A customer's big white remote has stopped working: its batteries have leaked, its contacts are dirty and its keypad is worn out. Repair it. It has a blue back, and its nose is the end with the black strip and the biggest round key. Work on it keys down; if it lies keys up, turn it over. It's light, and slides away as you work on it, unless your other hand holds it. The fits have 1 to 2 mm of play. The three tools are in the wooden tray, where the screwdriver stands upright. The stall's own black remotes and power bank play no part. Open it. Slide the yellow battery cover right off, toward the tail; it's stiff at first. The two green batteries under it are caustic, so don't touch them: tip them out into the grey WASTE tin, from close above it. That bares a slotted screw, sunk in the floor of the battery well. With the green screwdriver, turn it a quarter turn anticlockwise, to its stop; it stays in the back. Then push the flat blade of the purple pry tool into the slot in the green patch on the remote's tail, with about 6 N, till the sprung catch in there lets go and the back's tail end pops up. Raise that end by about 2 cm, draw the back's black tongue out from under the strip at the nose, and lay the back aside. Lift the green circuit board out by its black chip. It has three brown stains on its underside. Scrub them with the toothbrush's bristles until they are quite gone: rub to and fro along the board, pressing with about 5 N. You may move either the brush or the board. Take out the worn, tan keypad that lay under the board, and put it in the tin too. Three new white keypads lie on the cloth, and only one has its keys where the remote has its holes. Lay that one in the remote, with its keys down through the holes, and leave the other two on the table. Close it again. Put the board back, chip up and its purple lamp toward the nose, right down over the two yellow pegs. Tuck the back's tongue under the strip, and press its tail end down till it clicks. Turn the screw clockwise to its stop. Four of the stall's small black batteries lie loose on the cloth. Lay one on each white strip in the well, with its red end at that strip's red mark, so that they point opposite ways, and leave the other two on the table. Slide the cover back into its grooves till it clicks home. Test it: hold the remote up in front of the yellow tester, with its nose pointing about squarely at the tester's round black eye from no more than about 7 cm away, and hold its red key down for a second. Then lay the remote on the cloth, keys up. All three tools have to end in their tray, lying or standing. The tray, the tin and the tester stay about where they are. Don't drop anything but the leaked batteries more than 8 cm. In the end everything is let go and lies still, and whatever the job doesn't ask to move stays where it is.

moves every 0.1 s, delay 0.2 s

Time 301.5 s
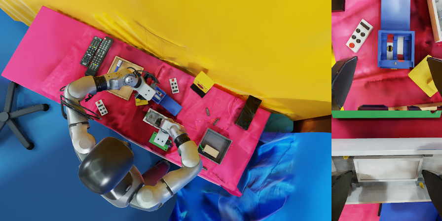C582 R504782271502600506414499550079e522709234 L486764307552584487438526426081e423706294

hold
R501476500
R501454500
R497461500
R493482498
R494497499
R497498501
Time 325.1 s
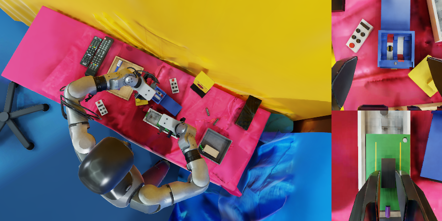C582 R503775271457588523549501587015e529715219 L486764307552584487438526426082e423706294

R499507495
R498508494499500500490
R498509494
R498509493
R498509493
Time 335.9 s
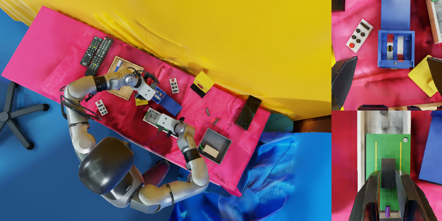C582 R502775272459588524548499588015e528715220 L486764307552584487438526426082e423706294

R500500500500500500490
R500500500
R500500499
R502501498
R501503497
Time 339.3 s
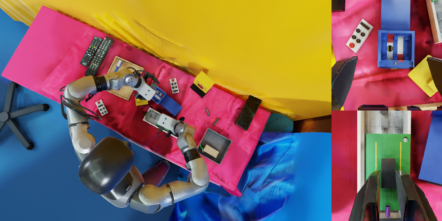C582 R502775272459588524547498588015e528715220 L486764307552584487438526426082e423706294

R501509491
R501509491
R501509491497501500490
R501509491497501500490
R501509491497501500490
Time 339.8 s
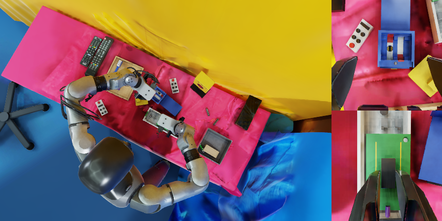C582 R502775272459588524547498588015e528715220 L486764307552584487438526426082e423706294

R501509491496501500490
R501509491496501500490
R501509491496502500490
R501508491496502500490
R501508491496502500490
R501508491496501500490
R501508491496501500490
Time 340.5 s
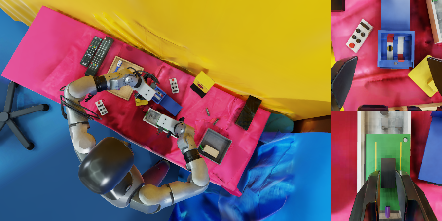C582 R502775272459588525547497588015e528716219 L486764307552584487438527426082e423706294

R501508491496501500490
R501508491496501500490
R501508491496501500490
R501508491496501500490
R501508491496501500490
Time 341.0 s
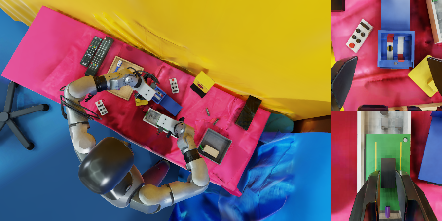C582 R502775272459588525547497588015e528716219 L486764307552584487438527426082e423706294

R501508491496501500490
R501508491496501500490
R501508491496501500490
R501508491496501500490
R501508491496501500490
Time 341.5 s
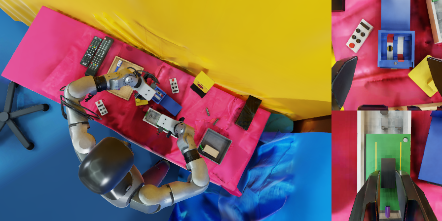C582 R502775272459588525547497588015e528716219 L486764307552584487438527426082e423706294

R501508491496501500490
R501509490494502501490
R501509489493502501490
R501511489493502501490
R500512489494502501490
R500500500500500500490
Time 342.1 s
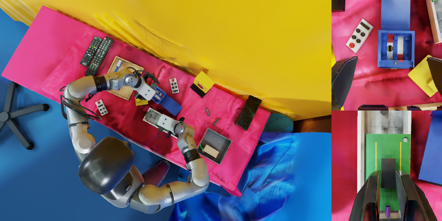C582 R502775272459588525547497588015e528716219 L486764307552584487438527426082e423706294

hold
R500500499
hold
R501502497498501500490
R501503496497502500490
R502504495497502500490
R502505494496502500490
R501506494496502500490
R501506493496502500490
R501506493496502500490
R501506494496502500490
R502506494496502500490
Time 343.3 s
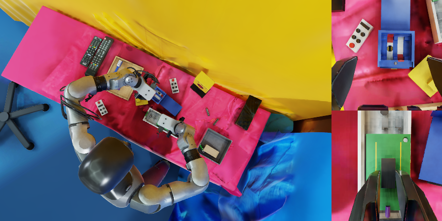C582 R502775272459588524547498588015e528715219 L486764307552584487438527426082e423706294

R502506494496502500490
R501506493496501500490
R500506493496501500490
R500506493496501500490
R501506493497501500490
R501503494496501500490
R501499494496501500490
R502497494496502500490
R501494495497502500490
R501496497
R499496499
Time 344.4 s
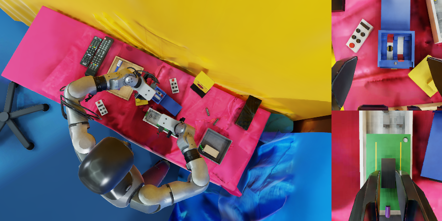C582 R503775270460589521549501587015e529715220 L486764307552584487438527426082e423706294

R499497500
R499497501
R500498501
R500498501
R500498501
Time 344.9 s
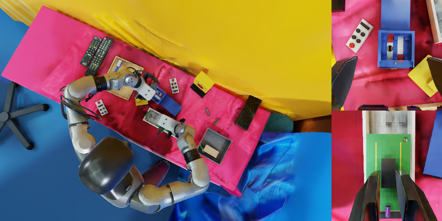C582 R503774270460589521549502587015e529714219 L486764307552584487438527426082e423706294

R500498501
R500498501
R500498501
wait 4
R499499501
R499498501
hold
hold
hold
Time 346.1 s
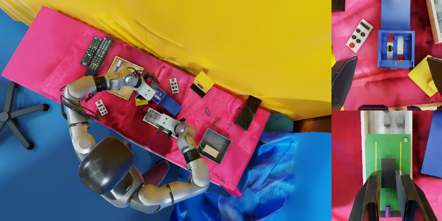C582 R503773270460589521550502587015e529714220 L486764307552584487438527426082e423706294

hold
R498500501
R498500501499501500490
R498500501
hold
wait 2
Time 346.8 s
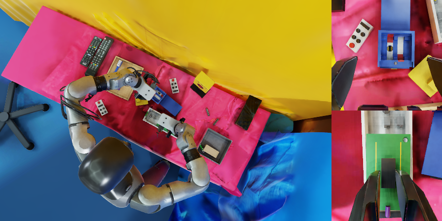C582 R502773270460589521550503586015e529714220 L486764307552584487438527426082e423706294

hold
hold
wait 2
R500502500500498501490
R501504500500497502490
R501504500500497502490
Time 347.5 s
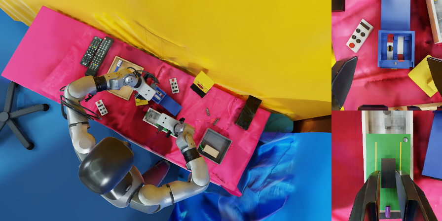C582 R502773270460589520550503586015e529714220 L486764307552584487438527426082e423706294

R501504498
R501504497
R501504497
R501504497
R500504497
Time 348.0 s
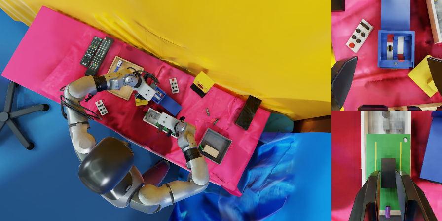C582 R502773271457588520548503588015e528714221 L486764307552584487438527426082e423706294

R500504496
R500504496
R501503496
R501503497
R501503497
R501503497
R501503497
R501503497
R501503497
R501503497
R501502498
R501502498
R501501499
hold
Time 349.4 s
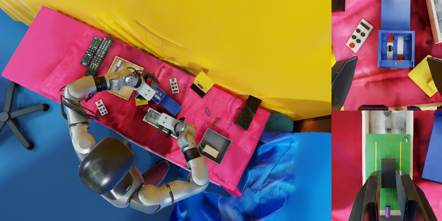C582 R502774271457588519548504588015e528715221 L486764307552584487438527426082e423706294

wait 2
R501502499
R501504499
R501505500
R501505500
R499505500
R499505500500499499490
R499503501
hold
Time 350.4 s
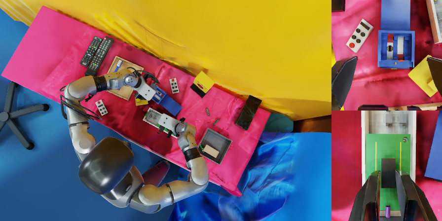C582 R502776270457588519548504588015e528716220 L486764307552584487438527426082e423706294

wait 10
R500502500
R501503500
R501504500
R500505499
R499506498
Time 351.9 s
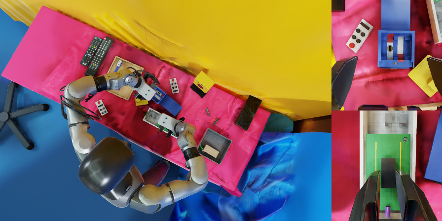C582 R502777271458589519547503588015e528716221 L486764307552584487438527426082e423706294

R500507498
R500507497
R500508497499501501490
R500505498
R500503498
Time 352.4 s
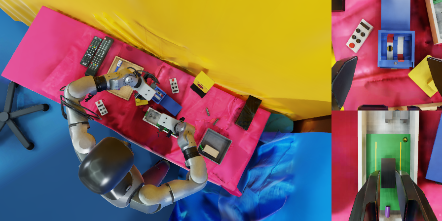C582 R502779271458589519547503588015e527717221 L486764307552584487438527426082e423706294

R500502498
R500502498
R500502497
R500502497
R500502498
R500502498
R500502497
R500502497
R500502497
R500502497
R500502497
R500502497
R500502498
R500500500500500500490
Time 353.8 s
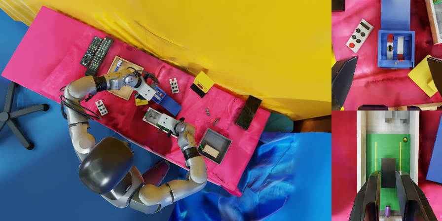C582 R502779271458588520547503588015e527717221 L486764307552584487438527426082e423706294

hold
hold
hold
R500500500500500500517
R500500500500500500517
R500500500500500500514
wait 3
